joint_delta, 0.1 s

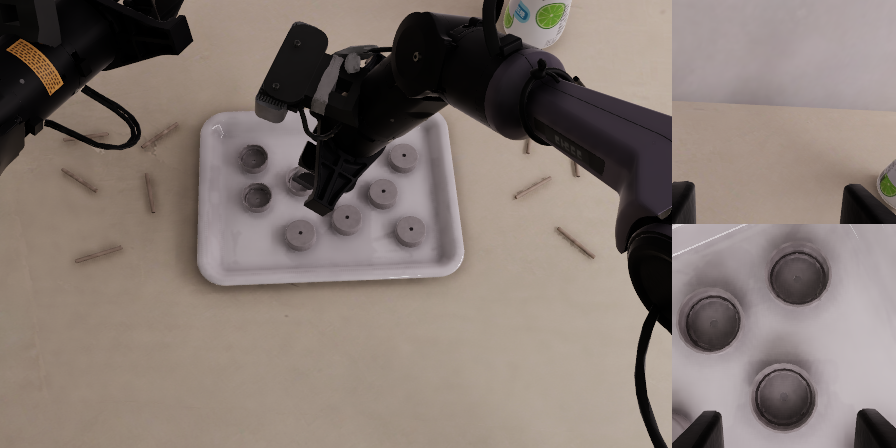R joints 34 127 -87 29 42 -59, 370 17 64, 11 43 -90, 95 -30 -3, 43. L joints -20 87 -45 17 -24 -31, 422 151 238, 88 -41 -26, -32 -89 31, 51. Camera 6 -1 696, 42 -1 -91, 4 -100 3

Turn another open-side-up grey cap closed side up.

R505515501508486489501 L508484511501481495501
